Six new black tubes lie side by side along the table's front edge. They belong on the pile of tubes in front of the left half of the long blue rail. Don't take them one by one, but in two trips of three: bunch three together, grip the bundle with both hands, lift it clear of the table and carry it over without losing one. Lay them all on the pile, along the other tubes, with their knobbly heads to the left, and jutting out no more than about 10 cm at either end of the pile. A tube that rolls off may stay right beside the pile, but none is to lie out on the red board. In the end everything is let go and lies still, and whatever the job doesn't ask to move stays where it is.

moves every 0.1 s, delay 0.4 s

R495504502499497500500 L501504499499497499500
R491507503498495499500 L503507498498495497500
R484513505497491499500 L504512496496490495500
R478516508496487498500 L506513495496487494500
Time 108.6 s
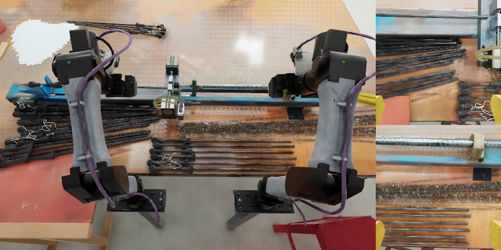C559 R578639363499588547600500502093 L443639364502588547600498500093

R472521509495483497500 L508517493495483492500
R468524510495480496500 L508519491495479492500
R466526507495479495500 L508520489495477493500
R466526506495478495500 L508518488496475493500
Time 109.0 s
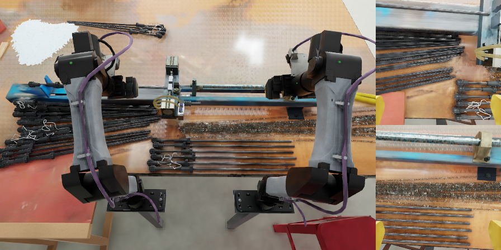C559 R575642363496589545600501507093 L444643363503590543600495505093

R478517504498485496500 L504509492499481496500
R478517503498485496500 L503509492499480497500
R474519501497483495500 L503511491498479497500
R477516500497485496500 L503509491499483498500
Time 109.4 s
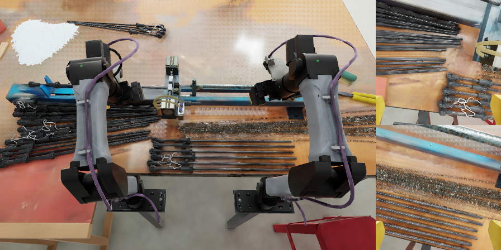C559 R564650365490592537596500528093 L447652361504594534597487523093

R476519498496484496500 L502511490498481498500
R475521496497483495500 L502513489498479498500
R478518496497485496500 L502510490499483499500
R475520493497484496491 L501512488498481499500
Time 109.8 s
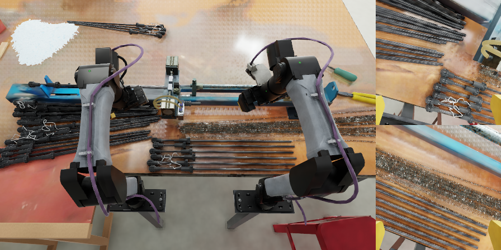C559 R554657365487594530589498546093 L450658357503596528589485543093

R474522492496483496491 L501513488498479499500
R478519492497485496495 L501511489498482500500
R476520490496483496490 L501513488498481500492
R476522488496482495490 L500515487498479501492
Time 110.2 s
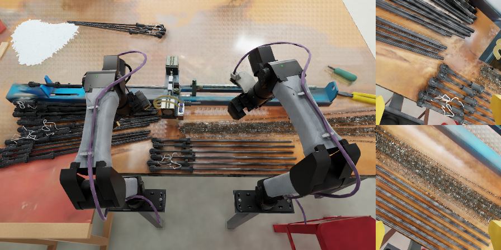C559 R547663363486596525581497559089 L451663355501597524580485557093

R479519489497484496495 L499512487498482501495
R479522486496483495493 L499513486498481501500
R478523485497482495493 L499514486499479502500
R481520486497485495500 L499513486499482502500
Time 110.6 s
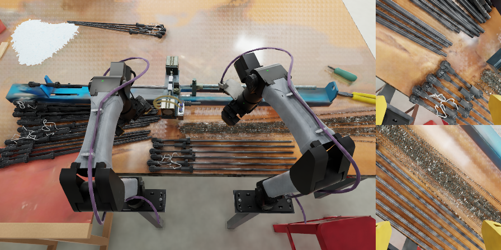C559 R539669360486597519570496572075 L453670351500598519569487571086

R481523483496483495500 L498514485498481503500
R482524481497483494500 L497516485498479503500
R485521483497485495500 L497514486499482503500
R484523480497483494500 L496516485499481504500
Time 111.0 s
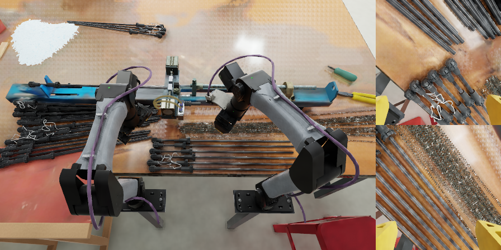C559 R532675355487598513558497582069 L454675347498599515557489581085

R485525480497482494500 L496517484499480505500
R487523480497484495500 L496515485499483505500
R488526478496484494500 L495517484499482505500
R489527477497483494500 L494519484500480506500
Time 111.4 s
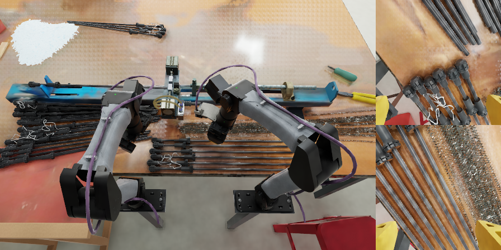C559 R526682349490599508542497591069 L455682343495599510541493591085

R490525478497484494500 L494518484500482505500
R493525479497485495500 L493518485500484505500
R496522483498488495500 L493515487501485506500
R498521483498489496500 L493514488500488506500
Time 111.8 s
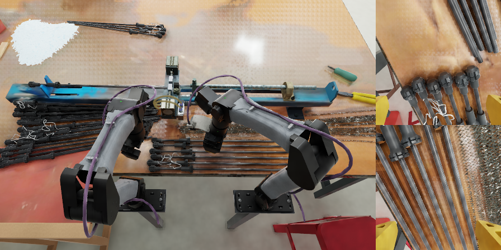C559 R521690342493600504526498597069 L455689339491599506525496597085

R499516486499491496500 L494509490501490505500
R500513489499493496500 L493508492501492505500
R500511491499494497500 L494507492501494505500
R502512491498494496500 L494506492500495505500
